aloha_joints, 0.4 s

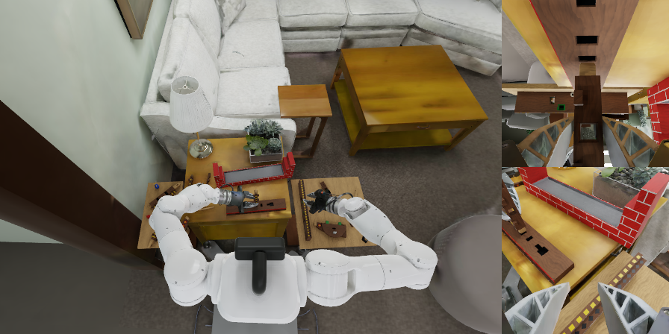R joints -54 -11 17 -95 55 1 24, 419 -267 151, 49 54 -68, 74 -68 -1, 35. L joints 25 -60 35 -54 108 33 39, 437 -6 90, 7 -88 -48, 100 8 -1, 24. Camera -98 8 1389, 50 1 -87, 0 -100 -1
[0.439, -1.040, 0.616, -0.939, 1.885, 0.571, 0.686, 0.22, -0.947, -0.187, 0.300, -1.653, 0.961, 0.009, 0.426, 0.32]

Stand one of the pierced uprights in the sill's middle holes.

[0.467, -1.066, 0.616, -0.886, 1.874, 0.581, 0.699, 0.00, -0.947, -0.187, 0.300, -1.653, 0.961, 0.009, 0.426, 0.32]
